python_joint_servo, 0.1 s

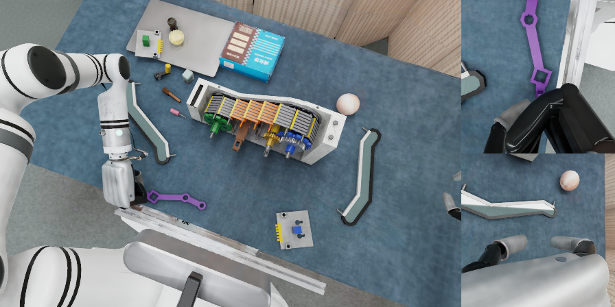R joints -27 -81 64 -93 44 -36 201, 349 -408 218, 43 40 -81, 88 -1 47, 29, tips 3 98 122, -8 124 146, -14 81 85, -30 80 74, -46 82 66. L joints -63 -93 13 -42 12 -99 207, 132 242 57, 1 -7 -100, -99 -10 0, 20, tips 7 98 119, 27 117 143, 22 86 74, 40 82 70, 57 84 62. Camera 138 -5 751, 24 8 -97, 33 -94 1
right.servo_j([-0.468, -1.416, 1.125, -1.628, 0.771, -0.636, 3.503])
right.gripper.move(0.029)
right.move_thumb(0.003, 0.098, 0.122)
right.move_index(-0.008, 0.124, 0.146)
right.move_middle(-0.014, 0.081, 0.085)
right.move_ring(-0.030, 0.080, 0.074)
right.move_little(-0.046, 0.082, 0.066)
left.servo_j([-1.096, -1.618, 0.228, -0.725, 0.203, -1.722, 3.618])
left.gripper.move(0.020)
left.move_thumb(0.007, 0.098, 0.119)
left.move_index(0.027, 0.117, 0.143)
left.move_middle(0.022, 0.086, 0.074)
left.move_ring(0.040, 0.082, 0.070)
left.move_little(0.057, 0.084, 0.062)

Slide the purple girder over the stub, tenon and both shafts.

right.gripper.move(0.034)
right.move_little(-0.046, 0.082, 0.067)
left.servo_j([-1.081, -1.694, 0.239, -0.633, 0.221, -1.738, 3.633])
left.move_thumb(0.007, 0.098, 0.118)
